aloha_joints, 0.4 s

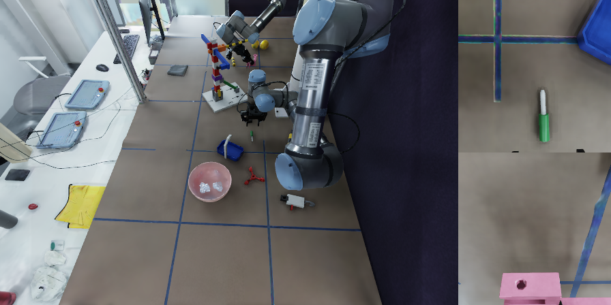R joints 40 -77 101 -115 153 35, 263 -355 61, -70 8 -71, -8 -100 -3, 12. L joints -21 -99 -121 -94 -104 -167, 275 262 85, 0 0 -100, 100 4 0, 57. Camera 360 1117 1016, 3 -58 -82, -100 -4 -2
[-0.371, -1.723, -2.116, -1.639, -1.822, -2.921, 0.65, 0.692, -1.351, 1.765, -2.004, 2.671, 0.612, 0.14]

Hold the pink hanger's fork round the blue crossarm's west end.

[-0.371, -1.723, -2.116, -1.639, -1.822, -2.921, 0.65, 0.685, -1.407, 1.828, -1.837, 2.570, 1.027, 0.00]
